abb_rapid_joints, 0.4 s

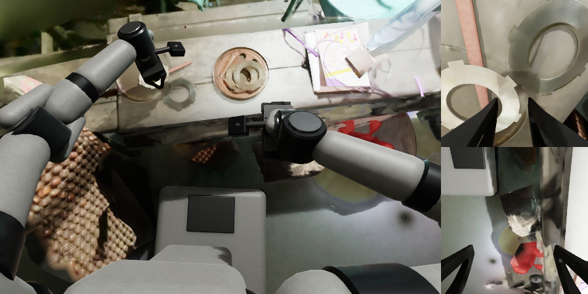R joints -54 72 -75 -141 -7 57 -57, 297 -184 137, -1 1 -100, 100 -1 -1, 89. L joints -46 17 -50 -62 -19 56 -79, 501 147 31, -22 -7 -97, -86 -45 23, 34. Camera 145 -76 744, 20 3 -98, 1 -100 -3
T_ROB_R: MoveAbsJ [-53.6,72.4,-75.3,-141.1,-7.1,57.4,-57.1], vmax, fine, tool0;
T_ROB_R: g_MoveTo 89.2;
T_ROB_L: MoveAbsJ [-46.1,17.0,-50.3,-62.0,-19.2,56.0,-78.7], vmax, fine, tool0;
T_ROB_L: g_MoveTo 33.7;

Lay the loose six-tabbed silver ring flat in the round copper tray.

T_ROB_L: MoveAbsJ [-46.0,17.3,-50.0,-62.4,-19.2,55.6,-77.8], vmax, fine, tool0;
T_ROB_L: g_MoveTo 35.0;
